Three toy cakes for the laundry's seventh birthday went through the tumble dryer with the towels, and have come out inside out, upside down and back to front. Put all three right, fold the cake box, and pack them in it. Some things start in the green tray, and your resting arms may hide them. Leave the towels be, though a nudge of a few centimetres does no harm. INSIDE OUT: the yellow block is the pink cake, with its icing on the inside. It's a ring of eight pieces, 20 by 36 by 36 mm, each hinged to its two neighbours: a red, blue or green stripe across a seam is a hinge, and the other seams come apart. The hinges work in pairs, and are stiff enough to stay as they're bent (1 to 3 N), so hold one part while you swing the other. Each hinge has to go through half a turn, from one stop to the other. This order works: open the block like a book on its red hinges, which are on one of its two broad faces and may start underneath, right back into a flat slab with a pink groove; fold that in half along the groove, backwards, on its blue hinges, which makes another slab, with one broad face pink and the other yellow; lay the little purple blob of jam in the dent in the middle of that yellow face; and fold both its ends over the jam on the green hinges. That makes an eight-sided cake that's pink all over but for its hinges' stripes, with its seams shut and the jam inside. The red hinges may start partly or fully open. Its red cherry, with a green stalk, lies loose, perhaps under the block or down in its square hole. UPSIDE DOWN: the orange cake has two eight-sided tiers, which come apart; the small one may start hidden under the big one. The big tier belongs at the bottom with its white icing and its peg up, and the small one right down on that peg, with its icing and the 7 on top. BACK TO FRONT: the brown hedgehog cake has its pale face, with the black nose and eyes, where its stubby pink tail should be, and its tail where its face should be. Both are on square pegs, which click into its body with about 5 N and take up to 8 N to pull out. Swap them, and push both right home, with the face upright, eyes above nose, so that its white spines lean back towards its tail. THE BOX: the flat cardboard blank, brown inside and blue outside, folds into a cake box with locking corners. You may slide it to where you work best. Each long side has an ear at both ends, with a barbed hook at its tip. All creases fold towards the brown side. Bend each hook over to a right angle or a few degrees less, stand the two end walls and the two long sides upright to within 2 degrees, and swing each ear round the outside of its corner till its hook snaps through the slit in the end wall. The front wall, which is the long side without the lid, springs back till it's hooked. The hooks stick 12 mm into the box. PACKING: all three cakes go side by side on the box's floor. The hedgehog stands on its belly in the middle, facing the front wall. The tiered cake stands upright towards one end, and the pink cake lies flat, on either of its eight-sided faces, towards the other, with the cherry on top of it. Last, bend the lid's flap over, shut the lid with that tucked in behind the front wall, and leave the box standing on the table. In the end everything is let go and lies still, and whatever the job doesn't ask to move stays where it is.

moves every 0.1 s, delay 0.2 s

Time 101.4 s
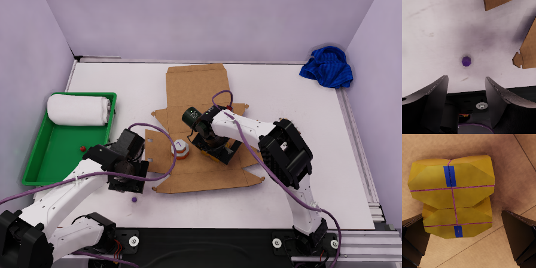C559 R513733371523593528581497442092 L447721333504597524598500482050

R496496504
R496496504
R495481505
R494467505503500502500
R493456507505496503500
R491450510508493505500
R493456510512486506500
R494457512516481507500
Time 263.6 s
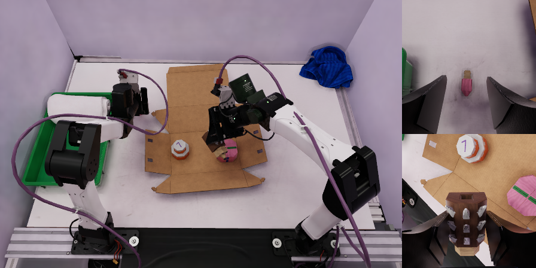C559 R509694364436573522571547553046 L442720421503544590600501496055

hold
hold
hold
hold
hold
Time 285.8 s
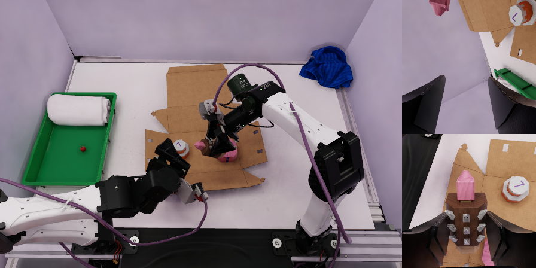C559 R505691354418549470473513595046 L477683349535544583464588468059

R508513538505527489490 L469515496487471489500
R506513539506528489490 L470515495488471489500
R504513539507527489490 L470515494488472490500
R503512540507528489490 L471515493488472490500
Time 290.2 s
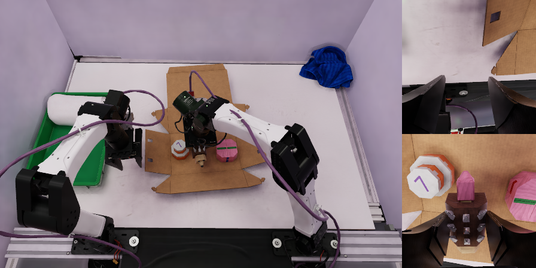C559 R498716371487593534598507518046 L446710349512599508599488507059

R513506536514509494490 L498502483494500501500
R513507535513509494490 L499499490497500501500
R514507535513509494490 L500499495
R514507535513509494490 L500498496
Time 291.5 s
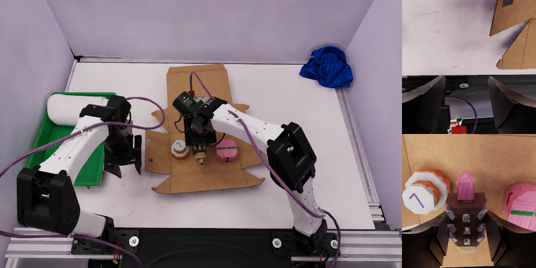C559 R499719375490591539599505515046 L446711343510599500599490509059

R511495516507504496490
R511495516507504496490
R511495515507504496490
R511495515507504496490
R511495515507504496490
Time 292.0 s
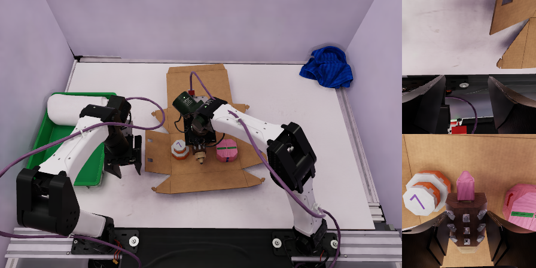C559 R499719375490591539599505515046 L446711343510599500599490509059

R511495515507504496490
R511495515507504496490
R510496514507504496490
R507496511506503497490
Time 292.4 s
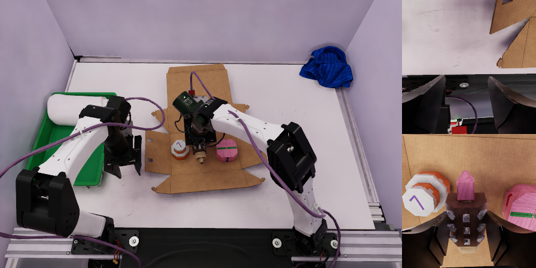C559 R499719376490591540599504515046 L446711343510599501599490509059

R504496507504502498490
R502497504503501498490
R502497503
R502497503
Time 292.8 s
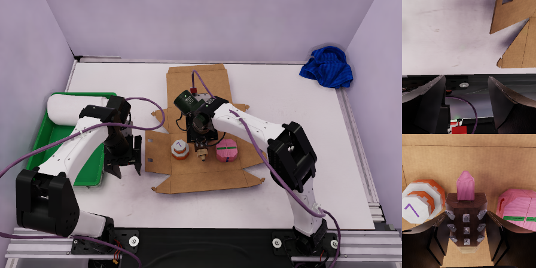C559 R501719378493590544599501513046 L446711343510599501599490509059

R502497503
R501497503
R501497502
R501498502
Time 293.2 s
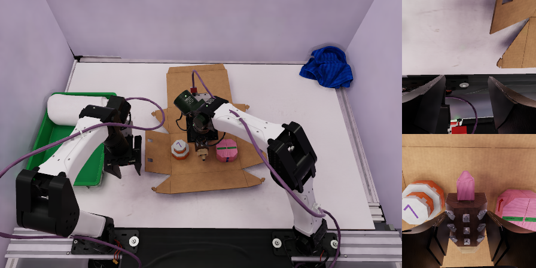C559 R501719378494589544599501512046 L446711343510599501599490509059

R500498502
R500498502
R500498501
R500498501
R500498501
R500508504
R501516505501501500490
R501519505
R502523504
R500521504
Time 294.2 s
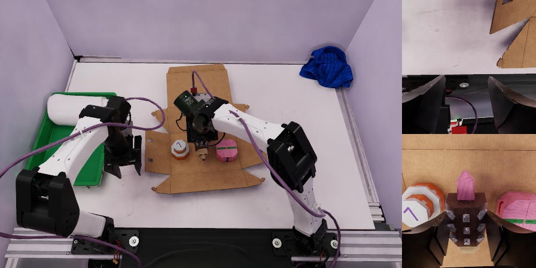C559 R501721379494589545599501512046 L446711343510599501599490509059

R499518504
R499513504
R499511503
R499511503
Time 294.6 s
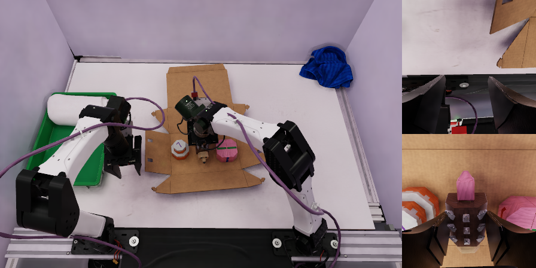C559 R501726379495589545599500511046 L446711343510599501599490509059

R500513502
R501514501
R501514501
R501511501
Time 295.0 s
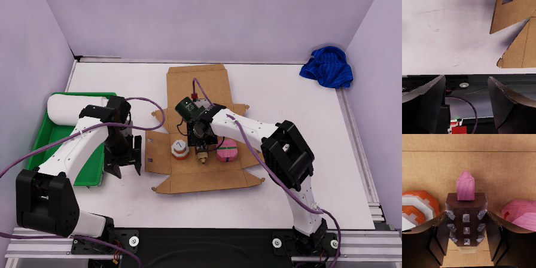C559 R501728380494589545599501511046 L446711343510599501599490509059

R500507502
R501505502
R501504501
R501504501
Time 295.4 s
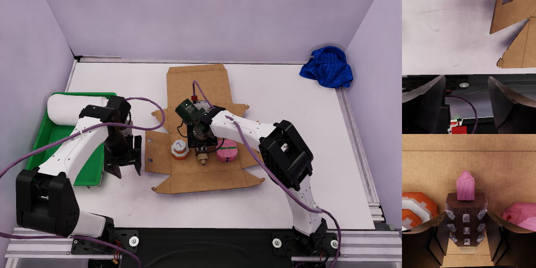C559 R501730380494589545599501511046 L446711343510599501599490509059

R502505501
R502505501
R502505501
R502505500
R502505500
R502504500
R502504500
R502503501
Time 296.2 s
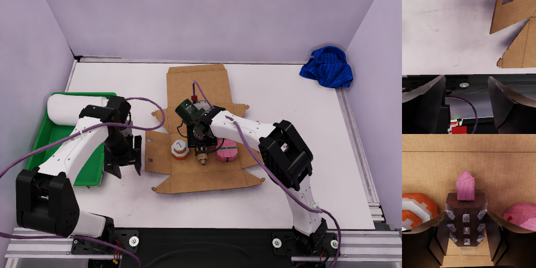C559 R501730380494589545599501511046 L446711343510599501599490509059

R502503500
R502503501
R502503501
R502503500
R501503500
R501503500
R501503500
R501503500
R501503500
R501503500
R501502500
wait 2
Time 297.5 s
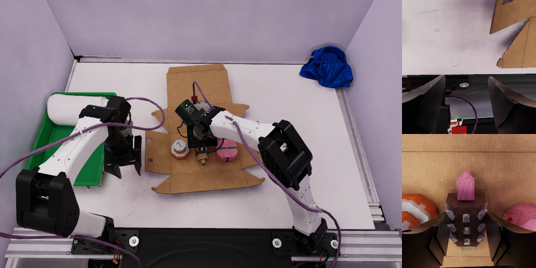C559 R501731380494589545599501511046 L446711343510599501599490509059

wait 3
R500500500500500500514 L501500496
R500500500500500500508 L501501491
R500500500500500500508 L502501487
L502500485
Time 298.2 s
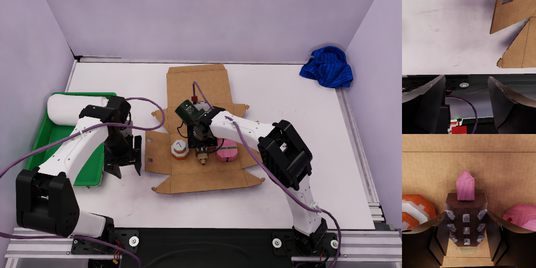C559 R501731380495589545599500511051 L446711343510599500599490509059

R501485500 L503501486
R501471499 L503503486
R502456499 L503506487
R501443500 L504508488
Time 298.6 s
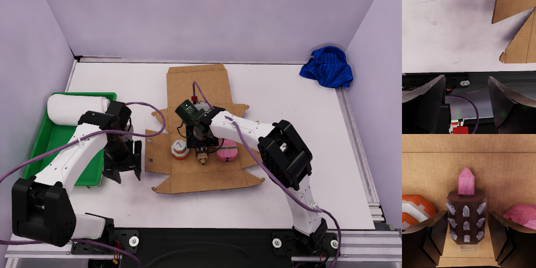C559 R501731380495589545599500511054 L446712338510599501599489507059

R511443495499500501500 L504510492
R523447487497500501500 L504512496
R537460479494500501500 L504512500
R543470475491499502500 L505511503
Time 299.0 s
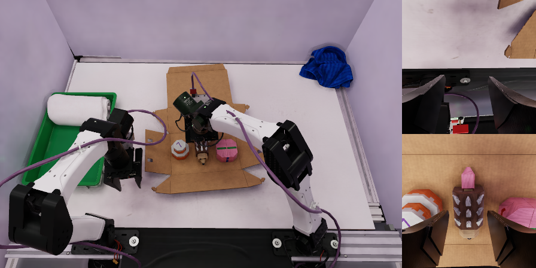C559 R502722380496589545599499511054 L447714333510600498599490507059

R546483470489497502500 L505510504
R544491468488496502500 L505510505502499499500
R541493467488495503500 L504510506
R539492467488494503500 L504510506
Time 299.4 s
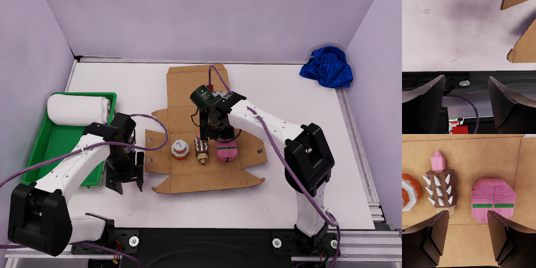C559 R515715376497592540600500507054 L447717332510600498599490508059

R526489475491494504500 L504508505
R526489475491495504500 L504509504
R528491473491495504500 L504510504
R536494468489495504500 L504512504
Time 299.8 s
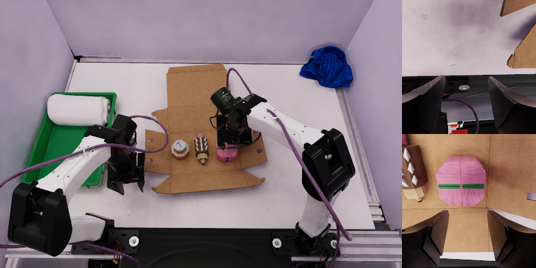C559 R528714369496595531600502508054 L448720332510599499599490507059

R528492473491495503500 L503510504
R527491474491495504500 L503511505
R527492473490494504500 L503511505
R535495467488494504500 L504512504
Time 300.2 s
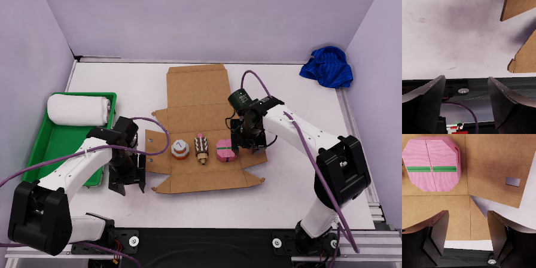C559 R538714364495597525600504507054 L448722333510599500599490507059

R528494472490495503500 L504510503
R528493472491495504500 L504510504
R527493471490494504500 L503511504
R535495466488494504500 L503513504
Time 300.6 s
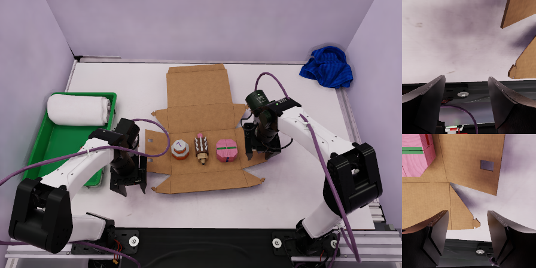C559 R549714359494598518600505507054 L449724333510599500599490507059

R527494472490495504500 L503511503
R525500471490494504500 L503507504
R523505470490493505500 L503505504
R526510468489493505500 L502504503
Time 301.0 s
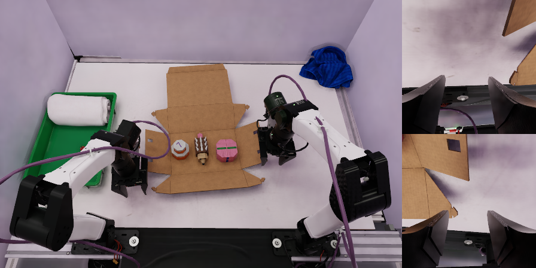C559 R558715354494599511600506506054 L449726333510599499599490507059

R519505474491495505500 L502504502
R505508482494494505500 L502504502
R494511488497494505500 L502504502
R490515490498495505500 L502504502
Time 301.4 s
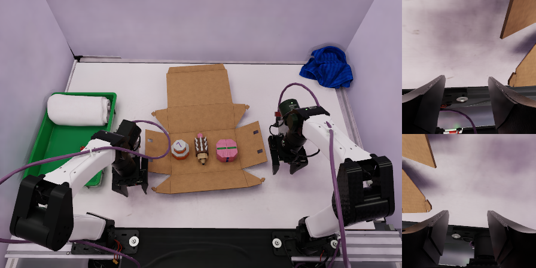C559 R567719348493600503600507507054 L449726333510599500599490507059

R489514493499496505500 L501504501
R488511497500496505500 L501504501
R488509498499497505500 L501503501
R488509497498497505500 L501502501
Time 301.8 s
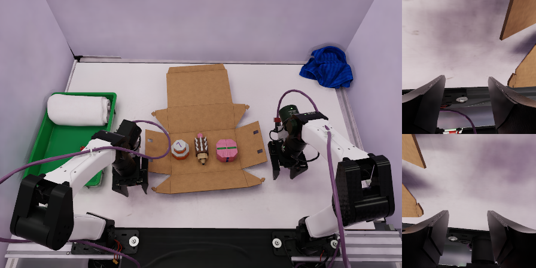C559 R567723346493600501599507509054 L449727333510599500599490508059

R489509496498497505500 L501502501
R489509495498498504500 L501502501
R489508495498498504500 L501502501
R489505495498498504500 L501502501
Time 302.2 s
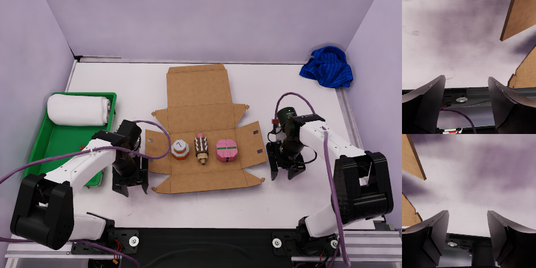C559 R567727346492600502599508509054 L449727333510599500599490508059

R490503495498498504500
R491500494497499504500
R492499494497499504500
R492499493497499504500
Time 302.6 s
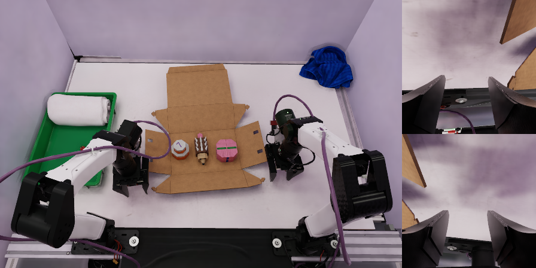C559 R566729347492600503599508510054 L449727334510599500599490508059

R492499493497499504500
R492499493497499504500
R492499493497499504500
R492499493497499504500
R493499493497499504500
R494499494497499503500
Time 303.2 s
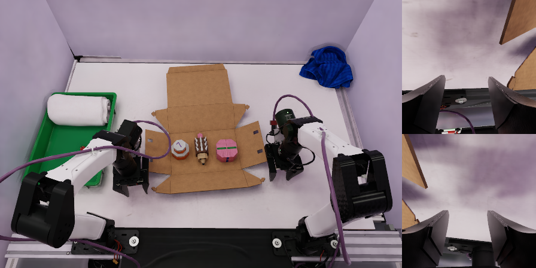C559 R566729347491600503599508510054 L450727334510599500599490508059

R497499495
R498499496
R499499496
R499499496
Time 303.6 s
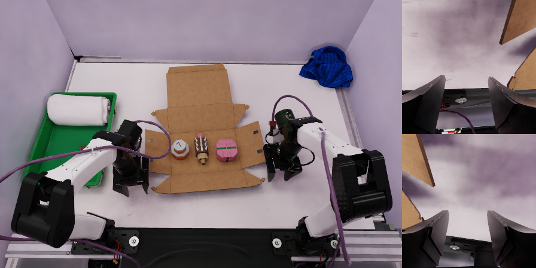C559 R564729346488599502599511511054 L450727334510599500599490508059

R500499496
R500499496
R500499496
R500499496
R500499496
R500499497
R500499498
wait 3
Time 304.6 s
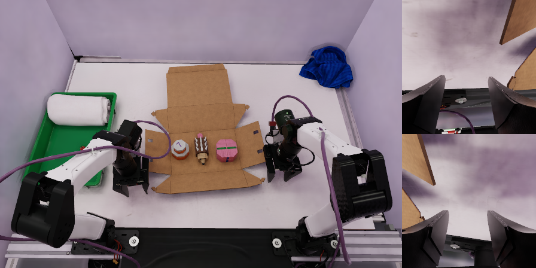C559 R564729346488599501599512511054 L450727334510599500599490508059

hold
hold
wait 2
R493498500501500500460 L506500501500500500460
R486497500501500500460 L513499501500500500460
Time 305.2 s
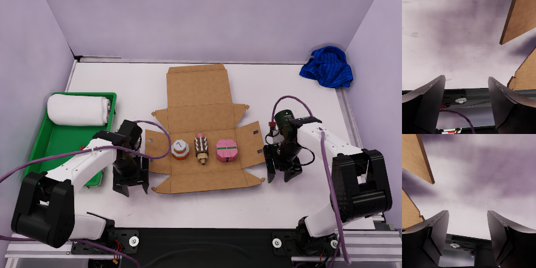C559 R564729345488599500599512511054 L450727334510599500599490508059

R480496499501500500460 L519499502501499500460
R479495500501501500483 L521497505501498499479
R479494502501502500490 L521495509502497499483
R480494504502503500500 L521494511503497499495
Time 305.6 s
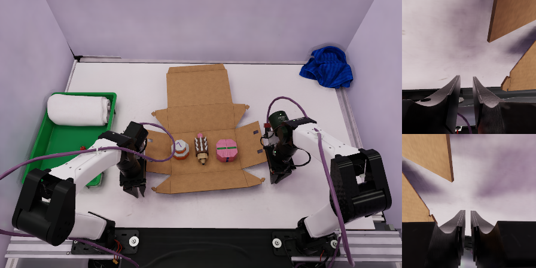C559 R560729344488599499598512514005 L453728332510600497599491507011

R486495505502503500500 L518492513504498498500
R488494505502503500500 L517490515505498498500
R490494506502503500500 L515489515504498498500
R488494506502503500500 L515489515504498498500
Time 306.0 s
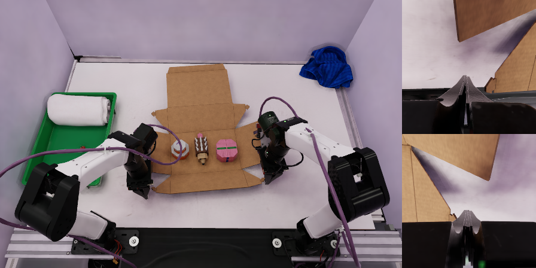C559 R555728343488599499598512514000 L457729331509600496599491507000

R491495506 L512490513503498499500
R492496505 L511491512503499499500
R493495505 L511491512503499499500
R491495506 L513490512503499498500
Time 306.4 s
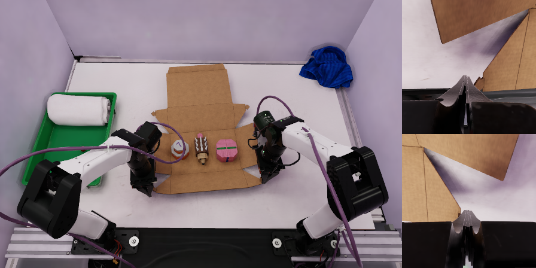C559 R552727343488599499598512513000 L460728333509600497599491508000

R490494506 L514489512503499498500
R492495507 L511490511503499498500
R494496507 L509491510503499498500
R495496508503502501500 L507492509503499498500
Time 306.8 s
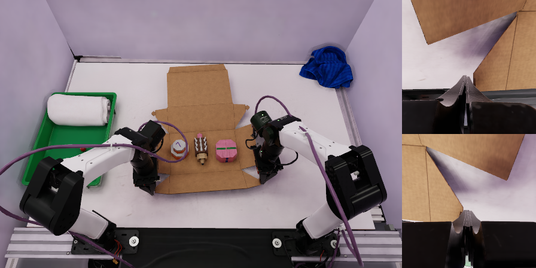C559 R550726343490599498599511513000 L462727334508600498599492508000

R495496508503501501500 L507492509503499498500
R495496508503501501500 L507492509503499498500
R495496508503501501500 L507492508503499498500
R495496508503501502500 L507492508503499498500
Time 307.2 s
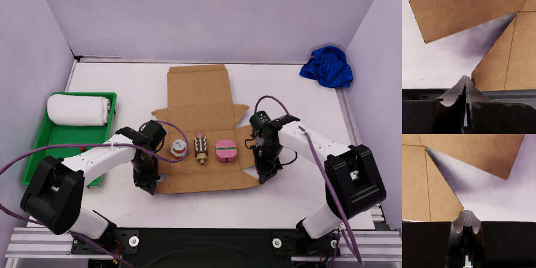C559 R550726343490599498599510512000 L462727334508600498599492509000

R495496508503501502500 L507491508503500497500
R495496508503501502500 L507491508503500497500
R495496508503501502500 L507491508503500497500
R495496508503501502500 L507491508503500497500
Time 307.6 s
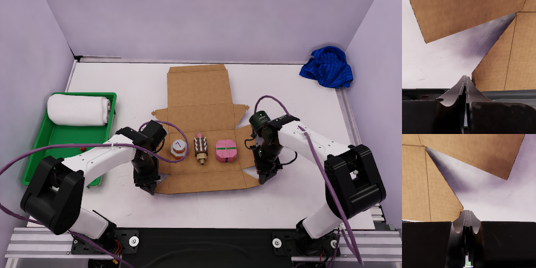C559 R550726343490599498599510512000 L462727334507600498599493509000

R495497507503501502500 L507491508503500497500
R495498507503501502500 L507491508503500497500
R496499506 L507492508502500497500
R496499506 L506493507502500497500
R496499506 L506496506502500497500
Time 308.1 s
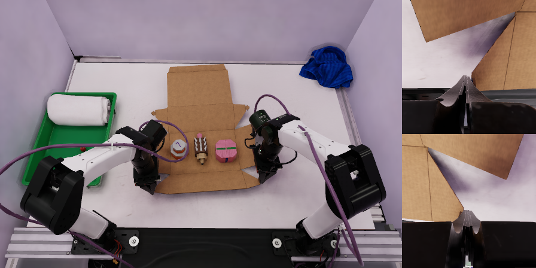C559 R550725343490599498599510512000 L462727335507600498599493509000

R496499506 L506498505502500497500
R496499506 L506498505502500497500
R496499506 L505498505502500497500
R496499506 L506498505502500497500
R496499505 L506498505502500497500
R496499505 L506498505502500497500
R496499505 L505498505502500497500
R497499504 L506498505502500497500
R497499504 L505498505502500497500
R497500504 L505498505502500497500
R497500504 L505498505502500497500
R497500504 L505498505502500497500
R497500504 L505498505502500497500
R496500504 L505498504502500497500
R497500504 L505498504502500497500
R497500504 L505498504502500497500
R497500504 L505498504502500497500
R497500504 L505498504502500497500
R497500504 L505498504502500497500
R497500503 L505498504502500497500
R497500502 L505498504
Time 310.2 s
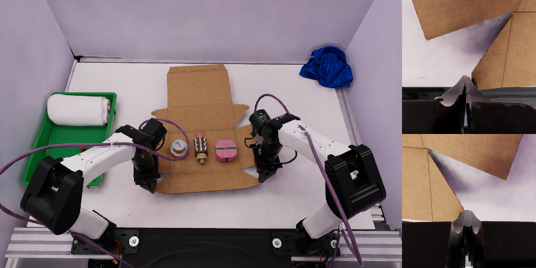C559 R550725344490599499599510512000 L462726335507600499599493509000

L504499503
R500499497
R502499495 L497501498
R503499493497500499500 L495501495498500503500
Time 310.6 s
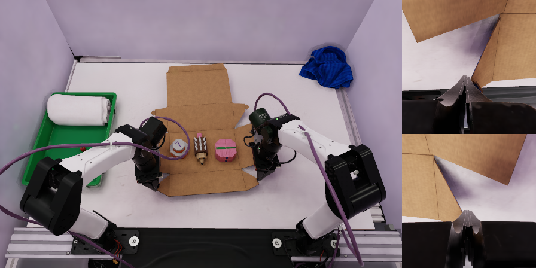C559 R548726346488599502599512511000 L465725337512599501599488508000

R503499493497499498500 L493502494497500504500
R503499493497499498500 L493502494497500504500
R503499493497499498500 L492502494497499504500
R504499492497499498500 L492503493497500504500
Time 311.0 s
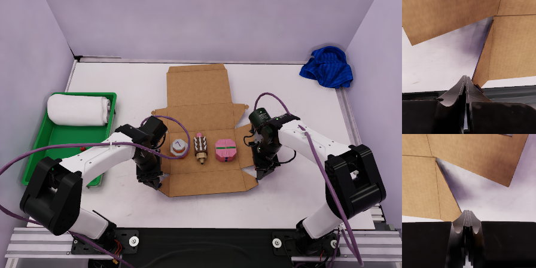C559 R548726346487599503599512511000 L466725338513599502599486508000

R504500492496499498500 L492503493497500505500
R504500492497499498500 L492503493497500505500
R504500492497499498500 L492503493497500505500
R504500492496499498500 L491503493497499505500
R504500492496499498500 L491503493497499505500
R504500492497499498500 L491503493497499505500
R504500491496499498500 L491503493497499505500
R504500491496499498500 L491503493497499505500
R505500491496499498500 L491503493497499505500
R505500491496499498500 L491503493497499504500
R504500491496499498500 L491503493497500504500
R505500491496499498500 L492503494497500504500
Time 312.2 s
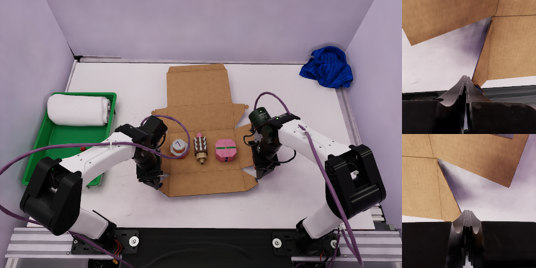C559 R548725347487599503599512511000 L466725338514599502599486509000

R505500491496499498500 L493503493498501504500
R505500491496499498500 L493503494498501504500
R504500491496499498500 L493503494498501504500
R505500491496499498500 L492503494498500504500
R504500491496499498500 L492503494498500504500
R505500491496499498500 L493503494498500504500
R504500491496499498500 L493503494498500504500
R505500491496499498500 L493503494498501504500
R505500491496499498500 L493503494498501504500
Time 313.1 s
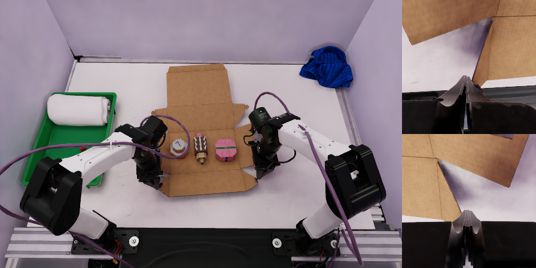C559 R548725347487599503599513511000 L466725338513599502599486509000

R504500491496499498500 L493503494498501503500
R504500491496499498500 L493503494498501503500
R511503492497499504500 L486506493500501497500
R518506492498499511500 L479508491502501491500
R518508490497499518500 L479511488503501484500
R520510488497498521500 L483511488503502480500
R512509487496495523500 L494511489503505476500
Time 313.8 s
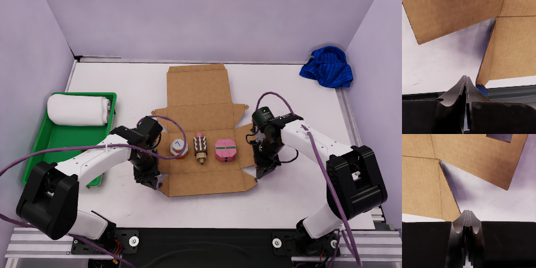C559 R549725347480598504598520509000 L463725337518598505598482512000

R506510485496493525500 L500511490503507474500
R502510484496493526500 L504511490504507472500
R500511482495493527500 L506509490504508471500
R494511480494493528500 L512507491505508470500
